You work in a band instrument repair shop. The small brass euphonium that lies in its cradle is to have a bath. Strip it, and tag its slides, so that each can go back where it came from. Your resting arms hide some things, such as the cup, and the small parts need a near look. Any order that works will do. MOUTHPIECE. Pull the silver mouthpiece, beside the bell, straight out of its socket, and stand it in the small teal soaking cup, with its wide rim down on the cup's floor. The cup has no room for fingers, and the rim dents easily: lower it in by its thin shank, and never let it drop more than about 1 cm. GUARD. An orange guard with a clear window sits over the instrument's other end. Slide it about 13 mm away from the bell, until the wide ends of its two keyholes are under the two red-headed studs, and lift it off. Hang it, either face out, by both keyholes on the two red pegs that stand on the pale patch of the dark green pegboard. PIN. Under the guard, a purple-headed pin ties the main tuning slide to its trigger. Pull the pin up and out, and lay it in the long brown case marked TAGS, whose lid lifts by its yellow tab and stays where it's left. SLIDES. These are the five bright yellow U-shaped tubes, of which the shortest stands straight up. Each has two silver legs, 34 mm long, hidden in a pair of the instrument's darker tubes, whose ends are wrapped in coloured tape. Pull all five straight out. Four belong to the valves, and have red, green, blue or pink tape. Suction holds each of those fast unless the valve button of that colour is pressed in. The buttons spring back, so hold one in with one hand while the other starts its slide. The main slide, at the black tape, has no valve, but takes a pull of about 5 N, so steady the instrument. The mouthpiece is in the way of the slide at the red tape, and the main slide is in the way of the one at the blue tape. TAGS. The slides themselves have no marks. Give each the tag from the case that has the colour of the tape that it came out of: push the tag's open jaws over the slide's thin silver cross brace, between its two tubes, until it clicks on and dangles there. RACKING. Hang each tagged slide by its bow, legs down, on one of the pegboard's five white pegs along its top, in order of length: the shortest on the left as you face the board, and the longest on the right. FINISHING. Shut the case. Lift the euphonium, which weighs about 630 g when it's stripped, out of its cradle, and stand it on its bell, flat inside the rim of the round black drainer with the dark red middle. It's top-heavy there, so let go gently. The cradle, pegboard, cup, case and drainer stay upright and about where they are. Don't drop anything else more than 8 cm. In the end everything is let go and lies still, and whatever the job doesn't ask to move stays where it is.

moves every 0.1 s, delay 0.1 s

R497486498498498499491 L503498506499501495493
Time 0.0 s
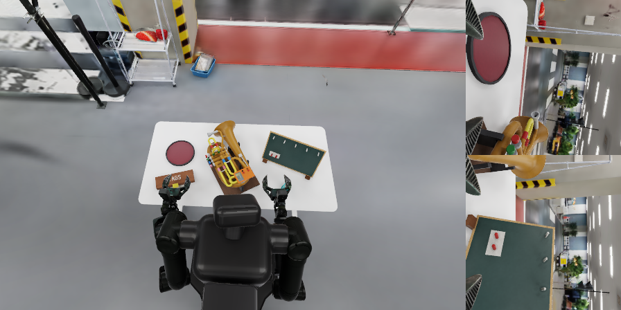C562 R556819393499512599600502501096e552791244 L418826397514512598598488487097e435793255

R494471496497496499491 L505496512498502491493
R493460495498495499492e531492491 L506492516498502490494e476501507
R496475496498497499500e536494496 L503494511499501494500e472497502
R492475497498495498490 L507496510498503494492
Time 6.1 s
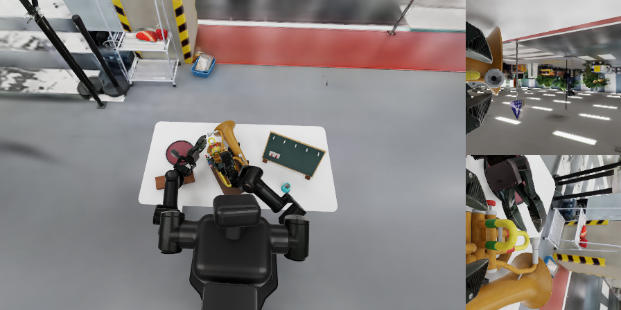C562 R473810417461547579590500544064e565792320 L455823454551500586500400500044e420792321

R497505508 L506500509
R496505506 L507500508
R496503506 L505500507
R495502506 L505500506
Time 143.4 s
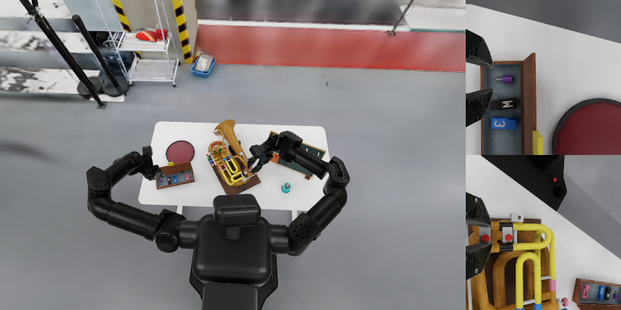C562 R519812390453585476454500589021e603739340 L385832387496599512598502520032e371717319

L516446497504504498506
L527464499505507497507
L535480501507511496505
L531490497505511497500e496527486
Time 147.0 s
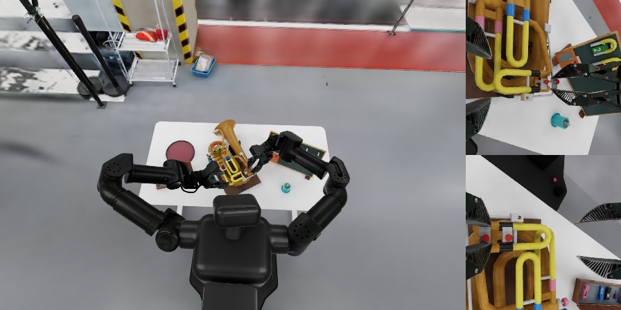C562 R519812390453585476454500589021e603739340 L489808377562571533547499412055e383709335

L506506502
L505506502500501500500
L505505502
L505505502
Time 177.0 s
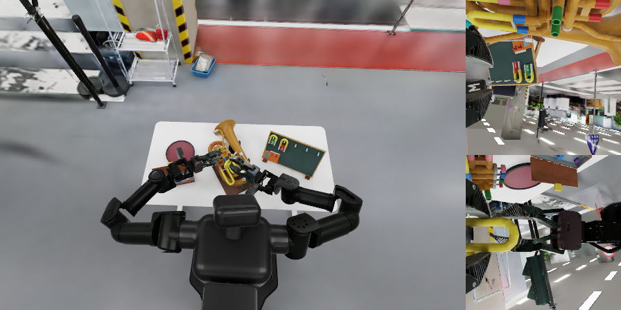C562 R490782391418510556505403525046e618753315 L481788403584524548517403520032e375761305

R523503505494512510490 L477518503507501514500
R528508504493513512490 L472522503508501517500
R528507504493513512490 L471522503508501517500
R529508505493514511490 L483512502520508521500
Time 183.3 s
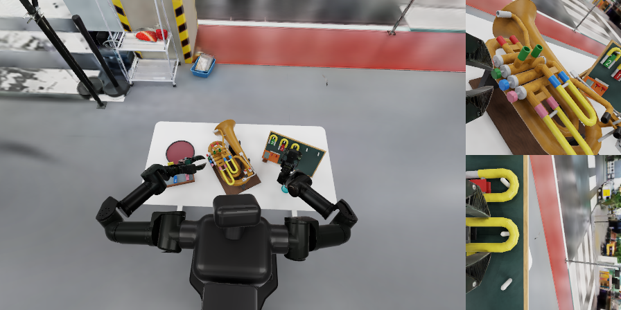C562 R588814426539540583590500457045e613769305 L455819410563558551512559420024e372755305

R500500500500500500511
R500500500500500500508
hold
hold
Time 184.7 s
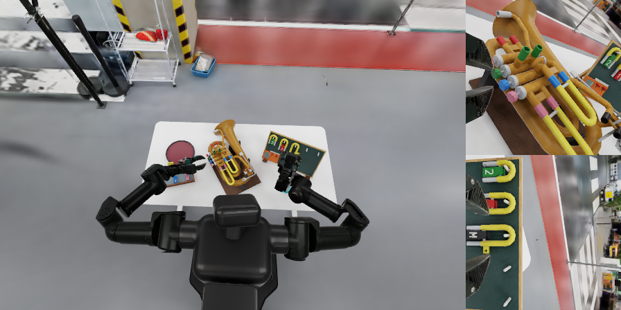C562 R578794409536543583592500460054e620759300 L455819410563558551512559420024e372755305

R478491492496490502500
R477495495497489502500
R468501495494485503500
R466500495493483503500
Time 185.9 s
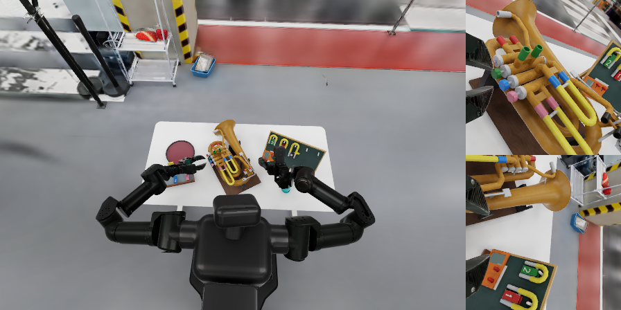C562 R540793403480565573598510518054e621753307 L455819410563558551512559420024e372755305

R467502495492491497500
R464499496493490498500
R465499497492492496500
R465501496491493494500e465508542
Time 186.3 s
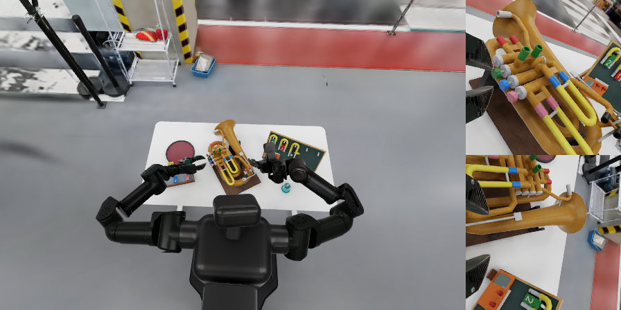C562 R528795401474574562595509528054e613757319 L455819410563558551512559420024e372755305

R463500495492493494500
R464501495492493494500
R462502495491493493500
R465502495492494493500e468478536
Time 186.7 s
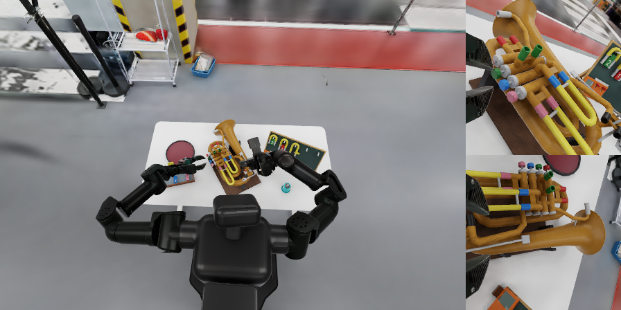C562 R514796399476584549593505536054e599758335 L455819410563558551512559420024e372755305

R466506496492494493505e470473532
R468510499492494492505
R469512499493494493500
R482507499496497496500
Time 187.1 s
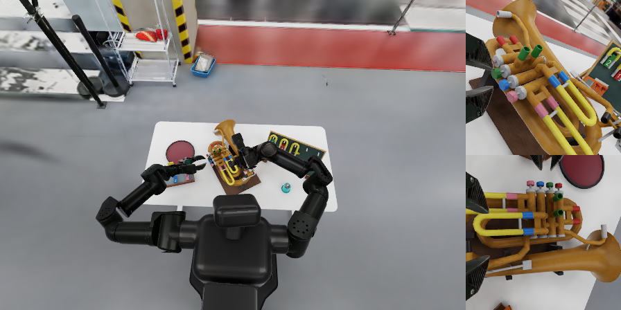C562 R500799398481591537590501543058e587750348 L455819410563558551512559420024e372755305

R492511502e495483507
R495516505e500483505
R501517507
R499514505499499499500
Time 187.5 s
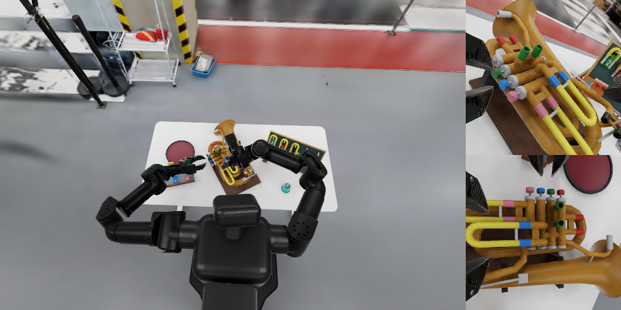C562 R496803399482592534589501545059e582746352 L455819410563558551512559420024e372755305

R497511502
R498510501e498493503
R498509500e499492503
R500506503
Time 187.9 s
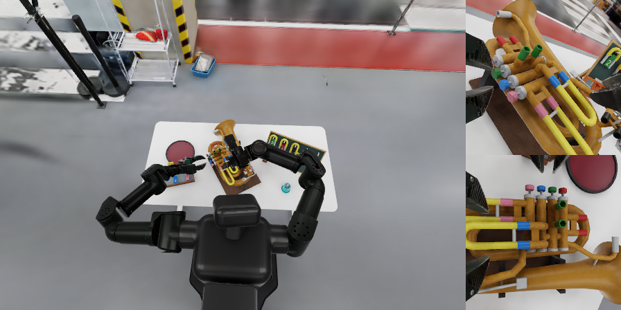C562 R494808400482593533589501546059e581745352 L455819410563558551512559420024e372755305

R499507503
R498507502
R499506500
R499504499
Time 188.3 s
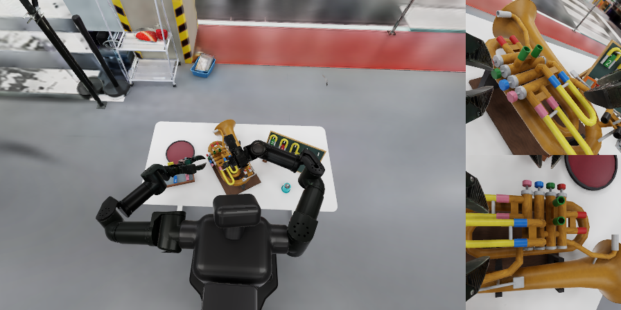C562 R494810402482593534589500545059e580744353 L455819410563558551512559420024e372755305

R499502499e499495502
R499501498e499495502
hold
hold
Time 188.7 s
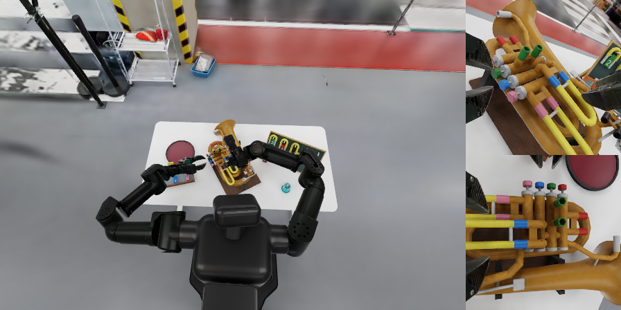C562 R494811402482593533589500546059e580744353 L455819410563558551512559420024e372756305

hold
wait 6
R498509504 L506503504
R496518507 L510506507
R498516504 L510504505
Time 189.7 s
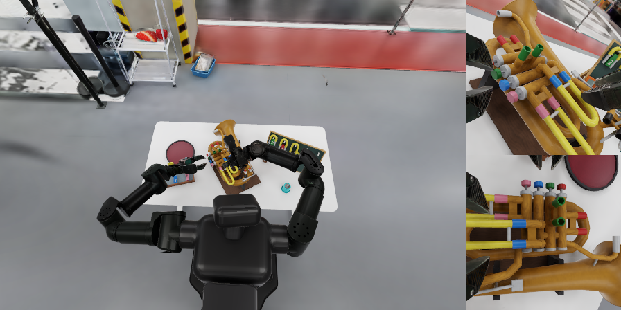C562 R494812403482592534589501546059e580744353 L456820410563558551511558420024e373757305

R498513502 L509501505
R497512504 L510500506
R498514503 L511499506
R498512502 L509499505
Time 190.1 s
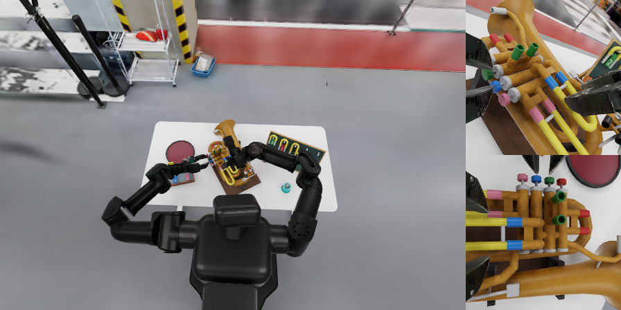C562 R493817405482592534589501546059e578746353 L460821412563558551512558420024e376761307

R499507500 L506498503
R499503499 L503501501
L501505500
L502504500
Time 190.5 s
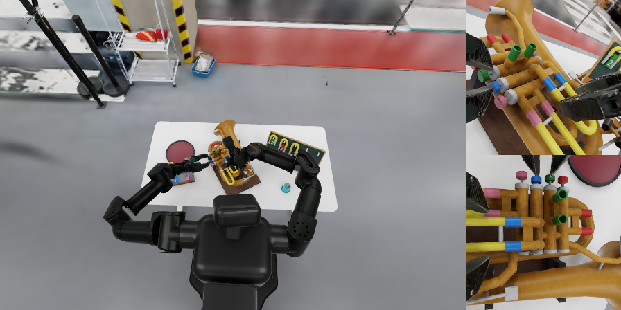C562 R492820405482593533589501546059e577747353 L461821413563558551512558420024e377763308

L502504498
L501505498
L501506498
L501505498
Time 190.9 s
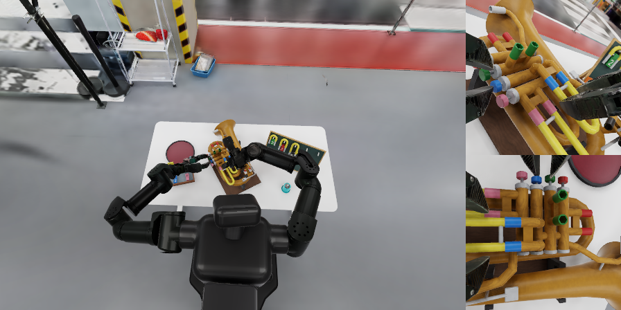C562 R492820405482593533589501546059e577747353 L461822414563558552512559420024e377763307

L501505497
L501505497
L501505497
L501505497
L501505497
L501505497
L501505497
L501505497
L501505497
L501505497
L501505497
L501505497
R501500500500500499491 L501505498
R501500500500500499491 L502506498
R500500500500500500475 L502506498
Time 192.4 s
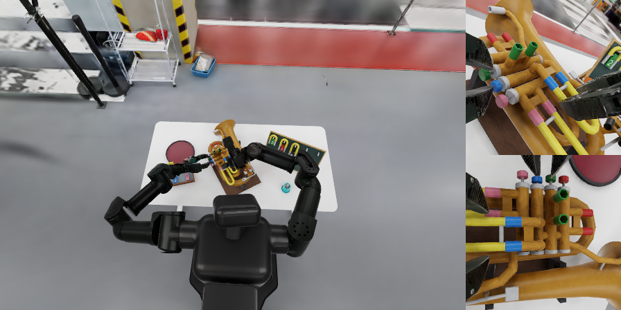C562 R492820405483593533589500546055e576747353 L461822414563557552512559420024e377763307

R500499501500500500479 L501505497
R500499500500500500486 L500505497
R500499501500500500487 L500505497
R500499501500500500487 L500505497
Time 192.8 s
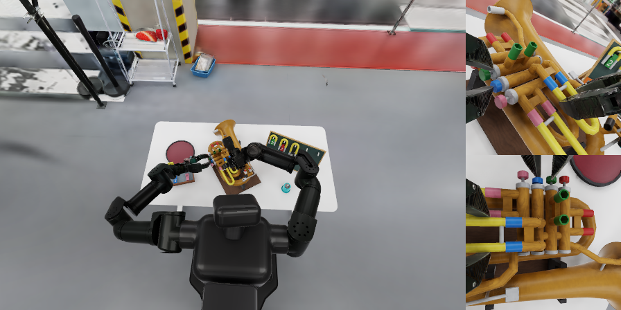C562 R492820405483593533589500546046e576747353 L462822414563557552512560421024e377764308

R500499500500500500487 L500505497
L500505497
L500505497
R500500499 L500505497
R501501498 L500505497
R502501496 L500505497
R503500494 L500505497
R503500493 L500505497
R502501495 L500505497
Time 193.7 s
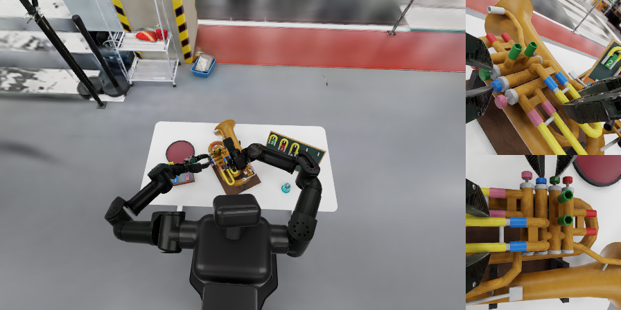C562 R493820403483593533589500546046e578747353 L462822414563557552512560421024e377764308

R501501497 L500505497
L500505497
L500505497
L500505497
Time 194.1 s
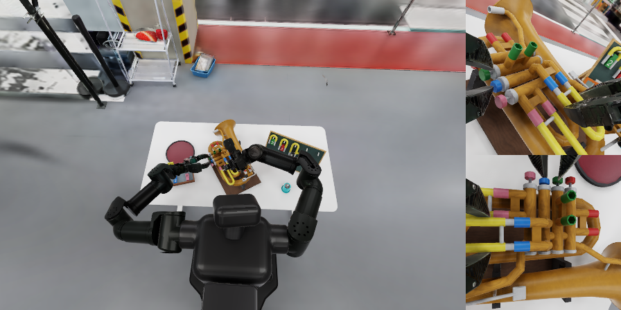C562 R494820402483593533589500546046e579748352 L462822414563557552512560421024e377764308

L500505497
L500505497
L500505497
L500505497
L500505497
L500505497
L500505497
L500505497
L500505497
R503500495 L500505497
R505500491 L500505497
R505500490 L500505497
R503500494 L500505497
R502500495 L500505497
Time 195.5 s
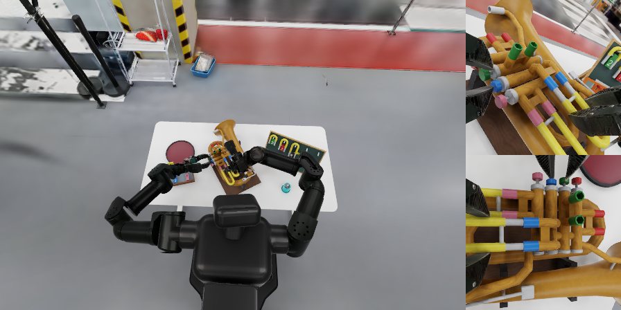C562 R495820399483593533589500546046e581749351 L462822414563557552512560421024e377764308

R503499494 L500505497
R504499493 L500505497
R503500494 L500505497
R503499494 L500505497
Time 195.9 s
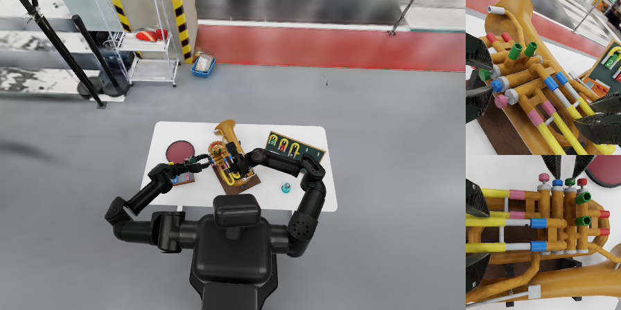C562 R496820397483593533589500546046e583749350 L462822414563557552512560421024e377764308

R502499497 L500505497
L500505497
L500505497
L500505497
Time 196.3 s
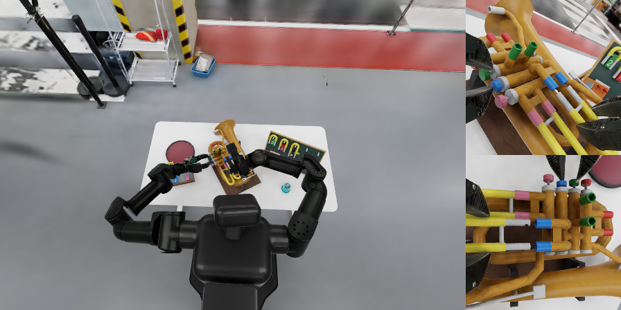C562 R497820395483593533589500546046e584749350 L462822414563557552512560421024e377763307

L500505497
L500505497
L500505497
L500505497
L500505497
L500505497
L500505497
L500505497
L500505497
L500505497
R500486500 L489498491499499500500
R500473500 L477491484498498500500
R500465501 L472486482499498500500
R500477500 L483484491
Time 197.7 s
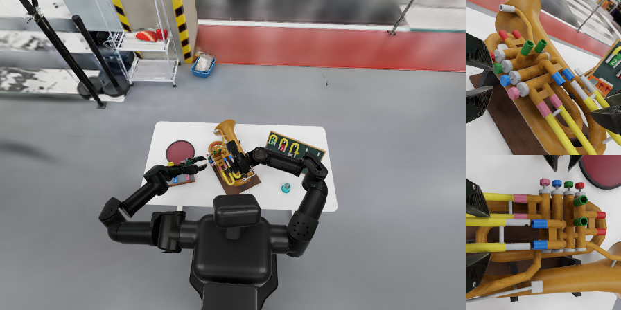C562 R497813395483593532589501545046e585746350 L455821409562559552514557419024e373757305

R499476500502497502490 L489493493498495499500
R499469498503496503490 L490496493496489497500
R499467501504496504490e510479500 L491497493496490498500
R498479499506492507490e517489494 L491499491495488497500
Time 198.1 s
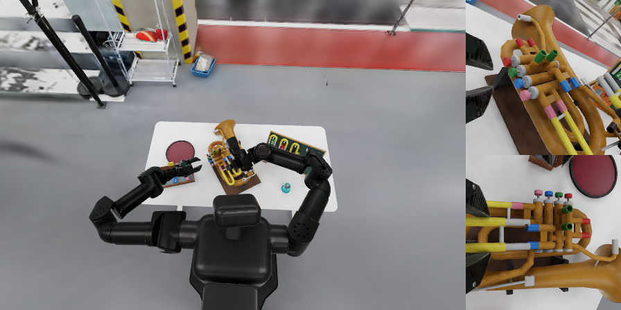C562 R497802395478591534587502549046e588742350 L449819406557560556524553419024e369747302

R498489497507490509490 L488498492494485496500
R499493494507489510490 L487500489493484497500
R498493495508488511490 L487499491493484497500
R498493495508488511490 L489499490493484497500
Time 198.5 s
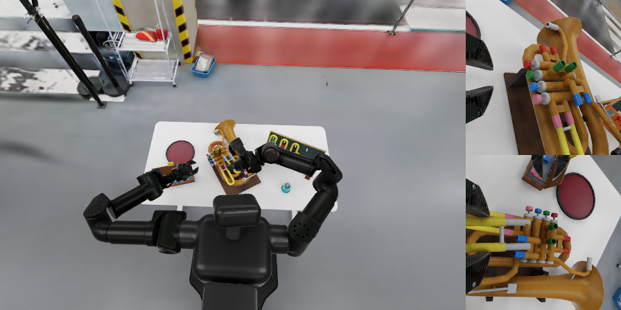C562 R495796395461583540578508562046e596741345 L442821403546563562545543422024e367738302

R498493494507488510490 L487499491494484497500
R498493493507489510490 L488499490494484496500
R499493494507489511490 L487499491494484496500
R498493494507488511490 L487500491493484497500
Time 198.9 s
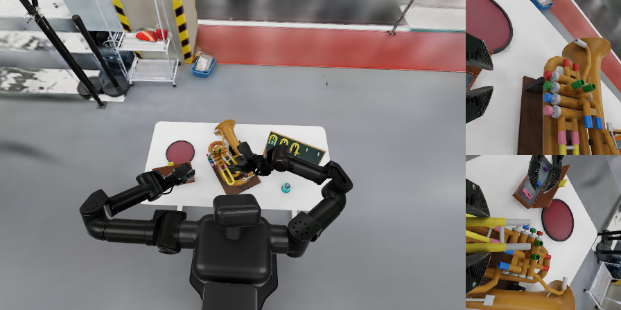C562 R493793393441570540564511576046e605744336 L436821398534568565566532432024e366730302

R499494495508489510490 L486499491493484497500
R498494494507489511490 L488497493494484496500
R498495493507489511490 L487498493494483496500
R499495494507489510490 L487498493494483496500
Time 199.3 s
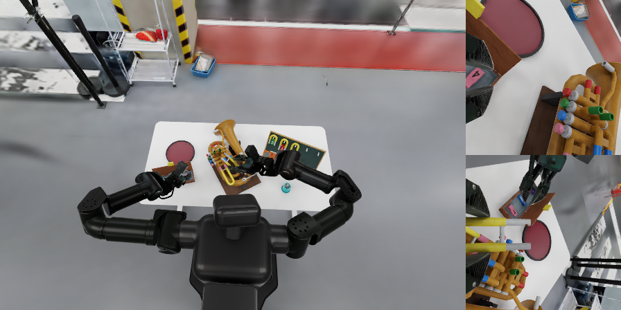C562 R491788392424554536548510587045e612747327 L429823394521575563583521448024e366726303

R498497492506489510490 L487498493494484497500
R499497495506489511490 L487498493494484497500
R499498495506489510490 L487498493494483496500
R499498496507490510490 L486498494494483496500
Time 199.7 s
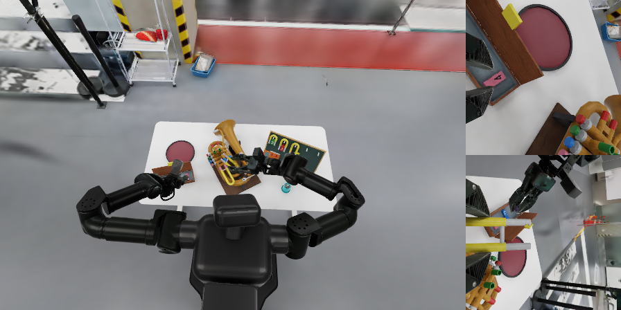C562 R490784389411536527530505595045e616750321 L423824389509581557594512468024e366723303

R498497495507489511490e496517494 L485499494494483497500
R500502497503494506490e497513496 L485498494495483497500
R500503500 L486499494494483497500e501491502
L485499493494483497500
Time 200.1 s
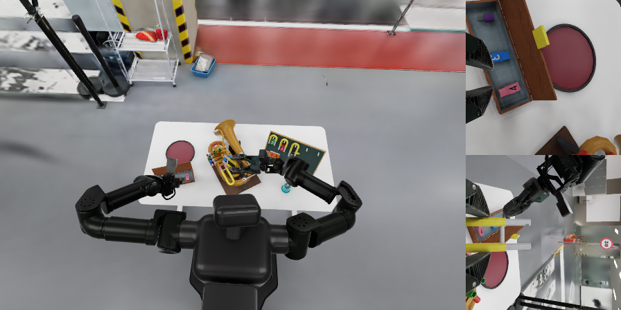C562 R490783388405524519519500598045e615754318 L417825385500587549600505492024e366721303

L485500493494483497500
L483510496494484497500
L484517502495484497500
L491512503497490498500
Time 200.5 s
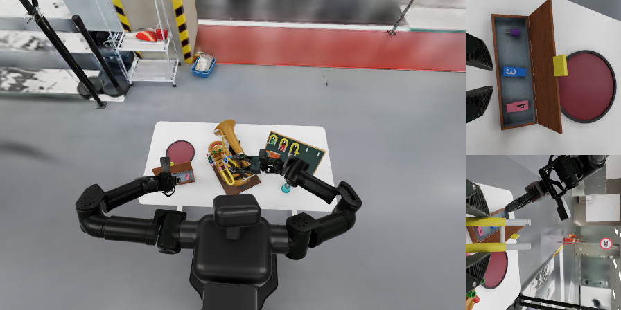C562 R490783388405524519519500598045e615754318 L410829382492592539599501516024e366722304

L498511507
L498513510
L499515508
L499511508
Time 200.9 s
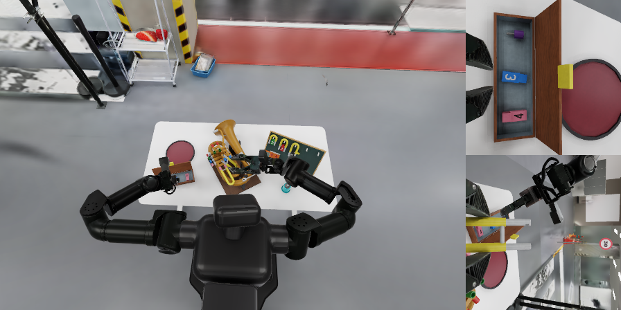C562 R489783388405524519519500598045e615754318 L408835383491593536598501521024e366733302

L500507508
L500505508
L499504507
L499504506
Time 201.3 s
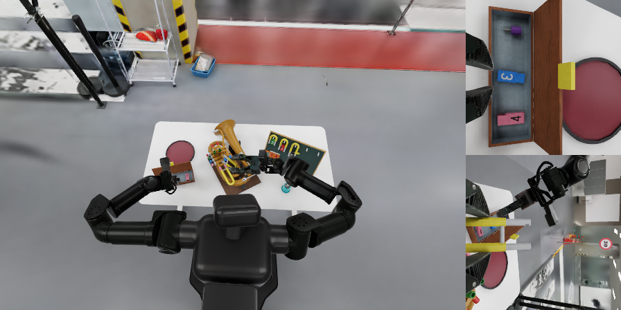C562 R489783388405524519519500598045e615754318 L408839385492593536598501522024e367741301

L499504506
L499505505
L500502505
L501499504
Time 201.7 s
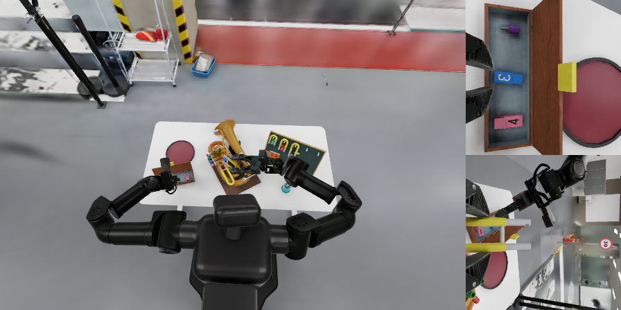C562 R489783388405524519519500598045e615754318 L407842386491593536598501522024e368745301

L500497504
L499498503
L500498503
L500498502
L500498502
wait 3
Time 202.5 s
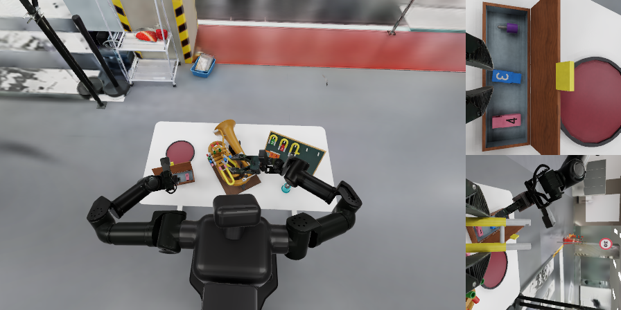C562 R489783388405524519519500598045e615754318 L407842387491593537598500522024e368746301

hold
L498507503500506500500
L496513506500512500500
L495511503499509500500
L497509503
L499510504
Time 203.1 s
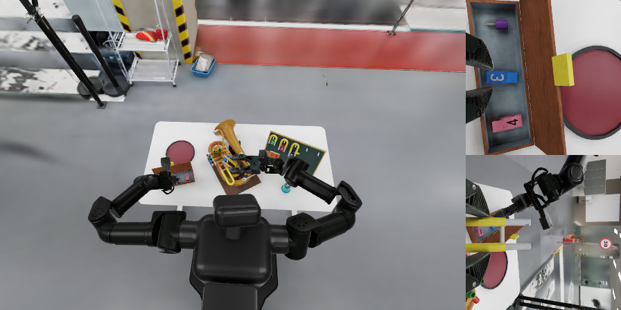C562 R489783388405524519519500598045e615754318 L406845389496593538599501510024e369747302

L501511502
L500506501
L500506500
L500507501
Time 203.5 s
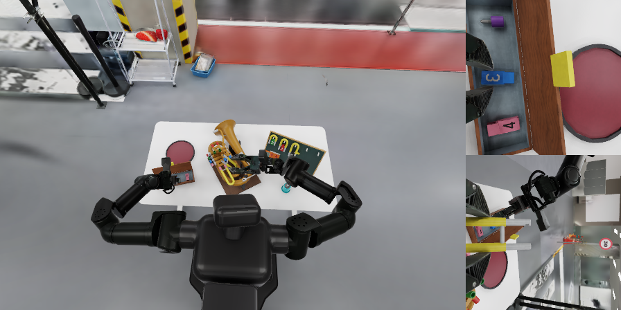C562 R489783388405524519519500598045e615754318 L406848390496593538599500510024e370751302

L501508501
L501508502
L500507501
L500504499499500500484
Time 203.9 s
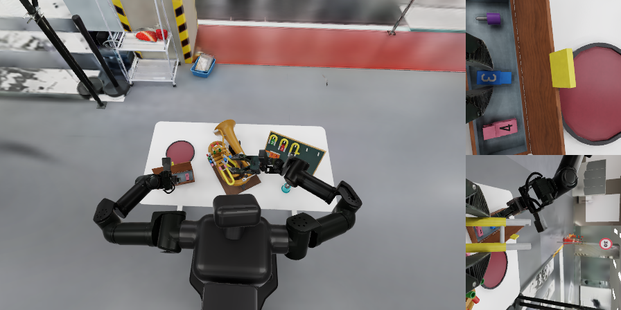C562 R489783388405524519519500598045e615754318 L406850391496593538599500510024e371753303

L500502499500500500484
L501501499500500500488
L501501498499500500489
L501501498499500500489
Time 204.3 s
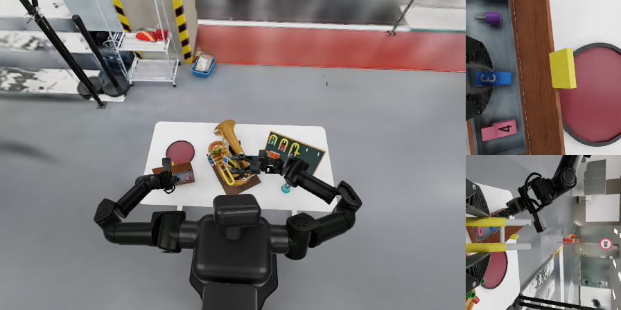C562 R489783388405524519519500598045e615754318 L406851391495593538599501511020e371754303

hold
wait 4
L500486499
L500471499
L497452498
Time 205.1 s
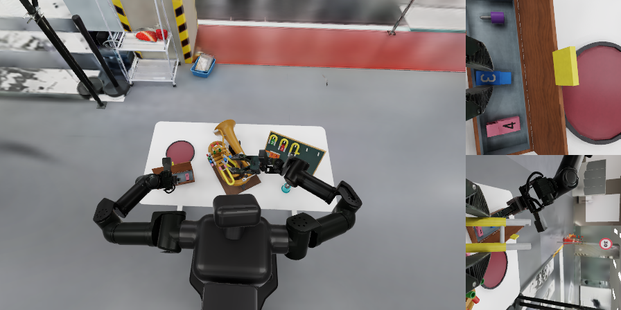C562 R489783388405524519519500598045e615754318 L407848390496593536599500511020e371750303

L498444493
L502443492502504500490
L508446491503508499490
L513463495504514498490e505430503
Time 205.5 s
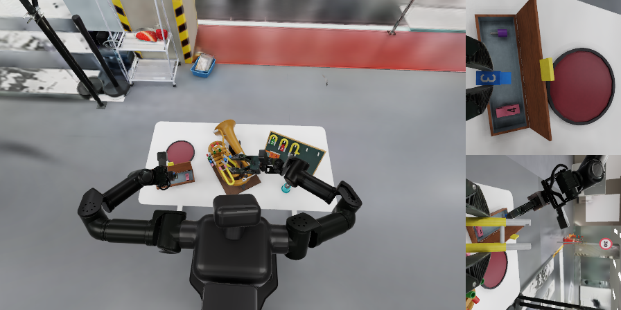C562 R489783388405524519519500598045e615754318 L408826387499593538600498508020e366727303

L517480500504518497490
L519488502505518497490
L520488504505517496490
L522488504505517495490
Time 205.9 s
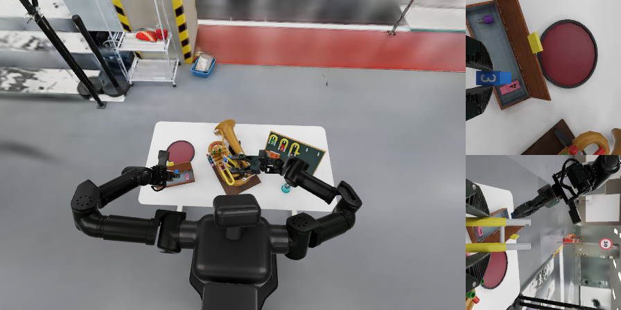C562 R489783388405524519519500598045e615754318 L416818387515590542598492482020e368711303

L521488505505518496490
L521488504505518496490
L521488505505518495490
L521488505506518495490
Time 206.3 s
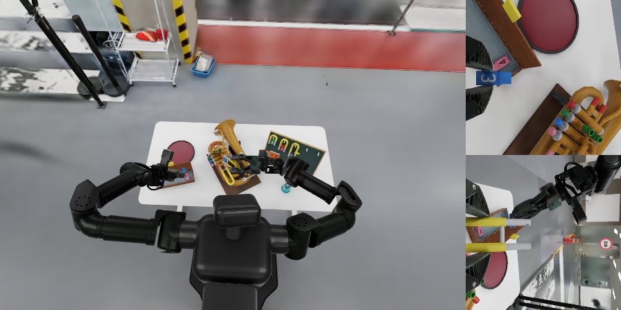C562 R489783388405524519519500598045e615754318 L425813388533585541589487456020e368710303

L521488505506517496490
L522488505505517495490
L523488505505518495490
L521489505505518495490
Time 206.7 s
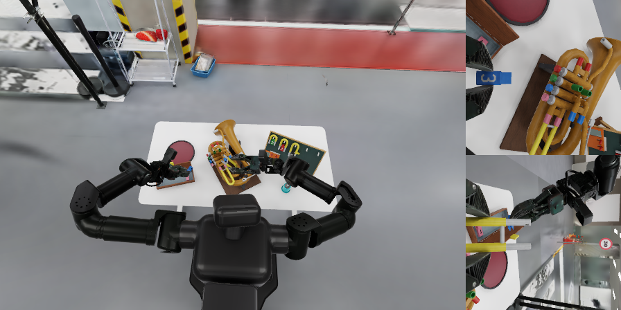C562 R489783388405524519519500598045e615754318 L435809389549579536573485433020e367712303

L522489505505517495490
L522489505506517495490
L523488504505518495490
L522489505505517495490
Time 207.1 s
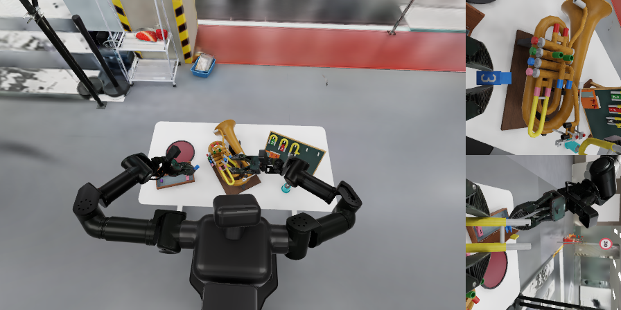C562 R489783388405524519519500598045e615754318 L444805389563574525551485415019e367724304

L525483510506516493490e509559506
L524483509507517494490
L523485507506517494490
L523487506506518494490
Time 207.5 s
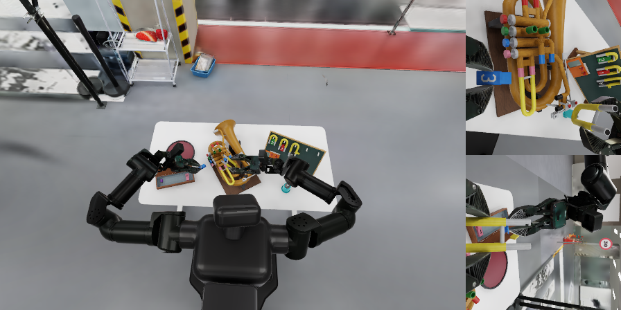C562 R489783388405524519519500598045e615754318 L453801390573567512526488404019e370747307

L523486507506518494490
L522487506506518495490
L522487506506517495490
L527484504505516495490
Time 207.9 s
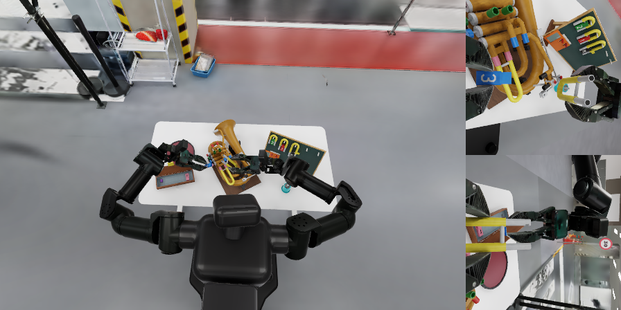C562 R489783388405524519519500598045e615754318 L462797391580560495499494400019e376757315

L529482503505515496490
L521485503504510497490
L528479500502504498490
L540471496
